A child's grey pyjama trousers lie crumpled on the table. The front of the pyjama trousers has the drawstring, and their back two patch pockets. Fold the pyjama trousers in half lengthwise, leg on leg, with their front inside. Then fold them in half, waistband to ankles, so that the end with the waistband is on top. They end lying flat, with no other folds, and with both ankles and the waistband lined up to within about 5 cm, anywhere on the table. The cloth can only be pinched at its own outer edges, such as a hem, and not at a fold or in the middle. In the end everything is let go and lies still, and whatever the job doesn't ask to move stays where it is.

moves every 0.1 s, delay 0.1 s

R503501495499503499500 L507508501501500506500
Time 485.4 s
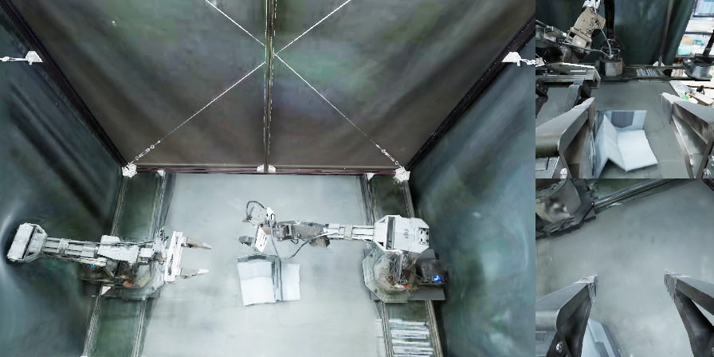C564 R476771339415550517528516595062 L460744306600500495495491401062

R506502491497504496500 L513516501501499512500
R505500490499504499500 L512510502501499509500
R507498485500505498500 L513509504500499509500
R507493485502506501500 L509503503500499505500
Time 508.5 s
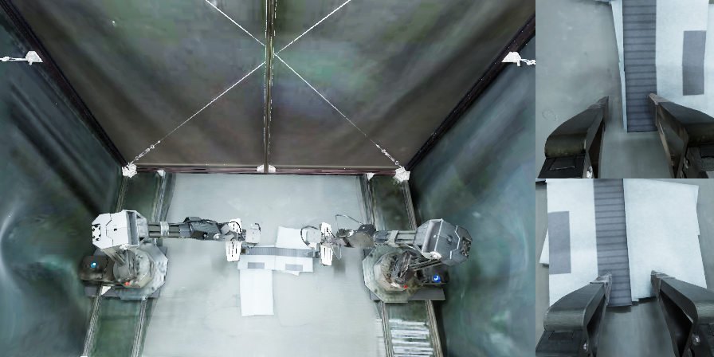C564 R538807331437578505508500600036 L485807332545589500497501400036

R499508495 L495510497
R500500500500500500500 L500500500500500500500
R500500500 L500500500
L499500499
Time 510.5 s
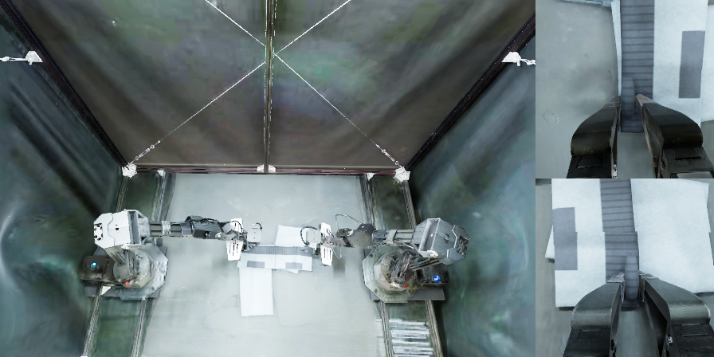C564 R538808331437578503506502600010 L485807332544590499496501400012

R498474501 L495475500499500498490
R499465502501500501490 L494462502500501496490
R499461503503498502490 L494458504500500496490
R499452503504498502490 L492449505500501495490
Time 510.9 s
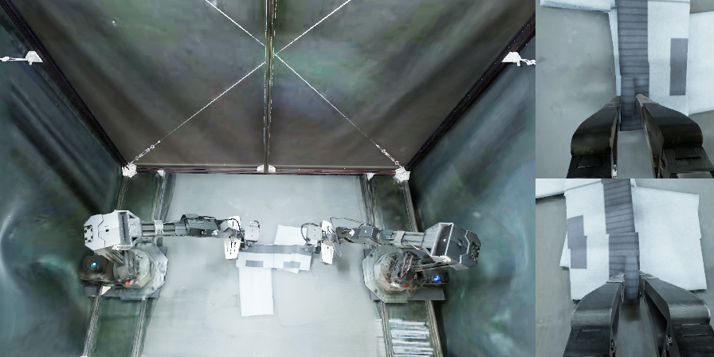C564 R537801331437578502509505599010 L484801332545589498496500400012

R499445503504498502490 L491441505500501495490
R499438503504498502490 L490434507500501494490
R499435504504499502490 L490431506500502494490
R499434504503500502490 L489430506500502494490
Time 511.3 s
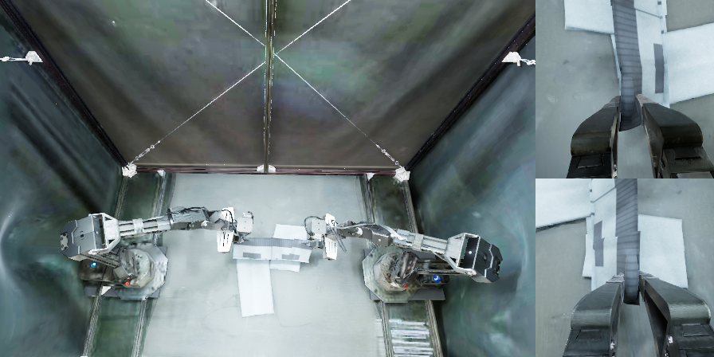C564 R537780331435576502507504600011 L480780333549587497494500400012

R497432504503501502490 L488430506500502494490
R497432504502501502490 L489430505500502494490
R496431503501501503490 L489430505500502494490
R496430502501501504490 L489430505499502493490
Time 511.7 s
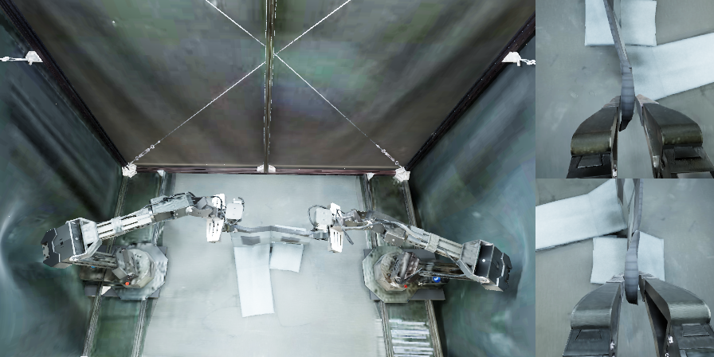C564 R536760332434575504508502600011 L477760335554584496492500400012

R496430503501502504490 L489430505499502493490
R496429502501502504490 L489430505499502494490
R496430501500502504490 L490429505500503493490
R495432501500502505490 L490430504500503492490
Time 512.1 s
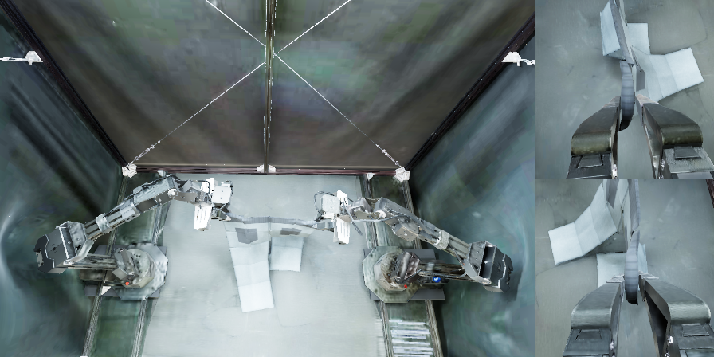C564 R535736332431573505509501600011 L473736337559580494490500400012

R495432501500502506490 L491431504499502492490
R495432501500502507490 L492430503499502491490
R495431502501502507490 L493432504498502491490
R495432502501502507490 L494434504498502491490
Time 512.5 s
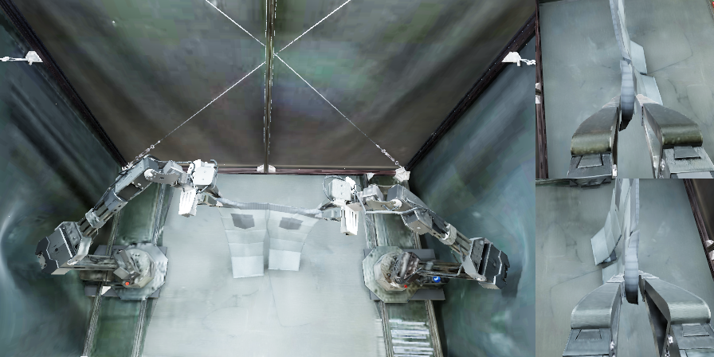C564 R534709332427568507510501599011 L469709339568573492488501401012

R495432502500501508490 L494434504498501491490
R495432502500501508490 L494434504498501491490
R495431502500501508490 L494434502497501491490
R495455501500501506490 L497459502498501494490
